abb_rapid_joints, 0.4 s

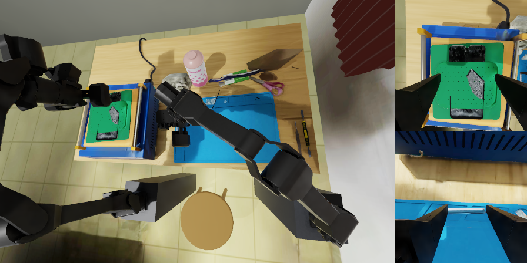R joints 53 142 120 -46 -19 -38, 294 171 17, -5 47 -88, 100 8 -1, 57. L joints 14 94 91 -73 0 11, 335 394 188, 25 6 -97, 7 -100 -5, 85. Camera 145 -25 601, 21 18 -96, 4 -98 -18
T_ROB_R: MoveAbsJ [53.1,142.0,119.6,-46.2,-18.8,-38.2], vmax, fine, tool0;
T_ROB_R: g_MoveTo 56.7;
T_ROB_L: MoveAbsJ [14.4,94.0,91.2,-72.7,0.3,10.7], vmax, fine, tool0;
T_ROB_L: g_MoveTo 85.3;

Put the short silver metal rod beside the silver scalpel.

T_ROB_R: MoveAbsJ [50.1,130.7,109.5,-48.7,-19.6,-41.2], vmax, fine, tool0;
T_ROB_R: g_MoveTo 47.0;
